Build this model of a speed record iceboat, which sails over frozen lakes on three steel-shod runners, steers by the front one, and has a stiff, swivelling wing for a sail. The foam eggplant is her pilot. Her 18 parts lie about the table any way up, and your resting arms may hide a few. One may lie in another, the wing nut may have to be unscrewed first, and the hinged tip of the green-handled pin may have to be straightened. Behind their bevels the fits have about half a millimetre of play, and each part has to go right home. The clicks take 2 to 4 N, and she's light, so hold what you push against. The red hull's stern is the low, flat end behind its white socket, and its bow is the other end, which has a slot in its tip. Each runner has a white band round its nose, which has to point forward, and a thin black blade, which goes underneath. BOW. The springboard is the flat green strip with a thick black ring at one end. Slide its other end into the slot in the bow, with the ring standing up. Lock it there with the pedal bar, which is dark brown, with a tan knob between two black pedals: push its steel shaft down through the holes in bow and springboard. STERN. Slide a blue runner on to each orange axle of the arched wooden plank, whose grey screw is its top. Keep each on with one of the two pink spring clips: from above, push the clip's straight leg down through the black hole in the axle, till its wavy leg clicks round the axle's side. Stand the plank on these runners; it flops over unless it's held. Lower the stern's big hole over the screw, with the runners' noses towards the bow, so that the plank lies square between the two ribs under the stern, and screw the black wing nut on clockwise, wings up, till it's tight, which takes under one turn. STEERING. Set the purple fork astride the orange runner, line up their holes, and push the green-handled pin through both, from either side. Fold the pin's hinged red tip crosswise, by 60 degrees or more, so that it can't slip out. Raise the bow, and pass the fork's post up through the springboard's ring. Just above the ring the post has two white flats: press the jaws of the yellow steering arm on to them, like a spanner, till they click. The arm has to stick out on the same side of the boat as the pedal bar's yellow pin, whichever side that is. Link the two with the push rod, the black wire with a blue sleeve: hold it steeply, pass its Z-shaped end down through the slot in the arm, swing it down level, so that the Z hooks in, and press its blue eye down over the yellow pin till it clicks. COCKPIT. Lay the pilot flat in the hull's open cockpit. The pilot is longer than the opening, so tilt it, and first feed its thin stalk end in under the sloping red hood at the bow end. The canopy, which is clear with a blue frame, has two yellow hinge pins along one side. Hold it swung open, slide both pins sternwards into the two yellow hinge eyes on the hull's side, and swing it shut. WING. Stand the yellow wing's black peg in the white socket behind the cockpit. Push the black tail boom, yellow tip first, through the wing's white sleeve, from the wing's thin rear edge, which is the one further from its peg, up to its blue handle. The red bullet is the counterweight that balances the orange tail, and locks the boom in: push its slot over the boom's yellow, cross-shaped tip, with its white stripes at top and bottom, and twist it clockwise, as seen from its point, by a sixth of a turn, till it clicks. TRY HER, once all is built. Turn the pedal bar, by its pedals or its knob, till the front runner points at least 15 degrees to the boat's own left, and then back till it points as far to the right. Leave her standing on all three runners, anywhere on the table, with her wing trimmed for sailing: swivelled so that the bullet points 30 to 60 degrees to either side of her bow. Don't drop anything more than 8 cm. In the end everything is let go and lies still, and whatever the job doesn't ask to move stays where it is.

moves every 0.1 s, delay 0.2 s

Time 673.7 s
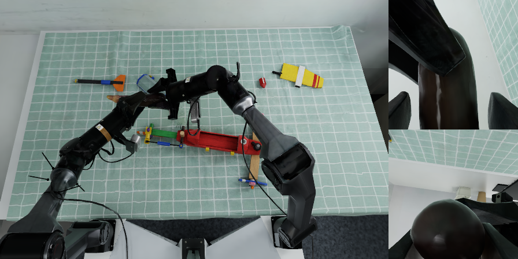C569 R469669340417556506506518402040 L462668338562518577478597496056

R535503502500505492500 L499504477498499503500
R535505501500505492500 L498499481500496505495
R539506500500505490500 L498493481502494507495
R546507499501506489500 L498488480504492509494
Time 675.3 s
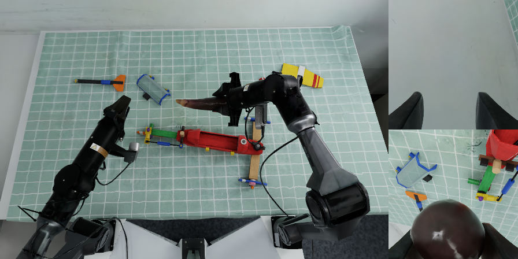C569 R515671336445580524497527404040 L454650328532517593471595493037

R531518488497505492500 L490501507491491498500
R529521486496504491500 L494508506489493498500
R529526483495504490500 L498513506487493499500
R532531479494504489500 L499515506485493499500
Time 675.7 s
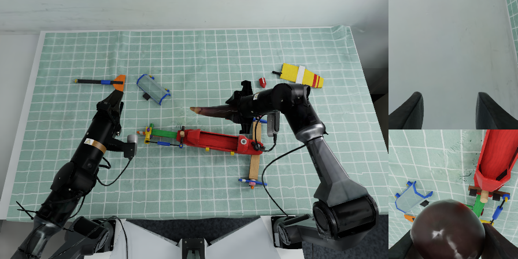C569 R526676331455586525495525403040 L451647330522522595478596483037

R525524485495504492500 L499512504489494500500
R521526485495503493500 L502516503487495501500
R518531483494503492500 L505521502484496500500
R517534482494503492500 L506520502484496500500
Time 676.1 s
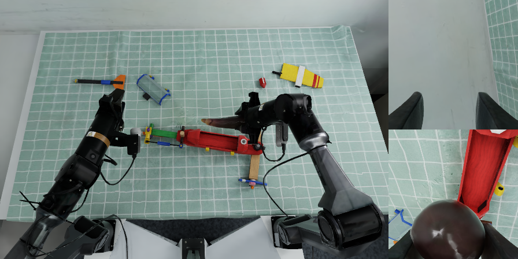C569 R533683325464591521496521402040 L451651332516535592481593468037

R510530489496503494500 L511527499480497500500
R503525495498502496500 L515531498477498501500
R500517499 L519536495475500501500
R501511500 L522538493474501501500
